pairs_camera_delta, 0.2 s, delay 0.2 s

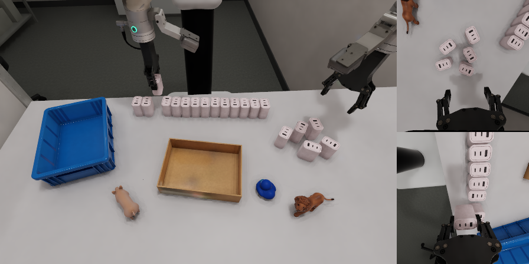R -132 -158 637, 2 61 79, -4 79 -61, 44. L 359 -82 531, -13 67 73, -51 -68 53, 72. Camera 510, -2 -61 -79

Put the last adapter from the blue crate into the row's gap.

R: position x=-1 y=+29 z=+22 rotation rx=+0.4 ry=+0.9 rz=+1.4 grip=-12 | L: position x=+0 y=+0 z=+0 rotation rx=+0.0 ry=+0.1 rz=-0.1 grip=+1
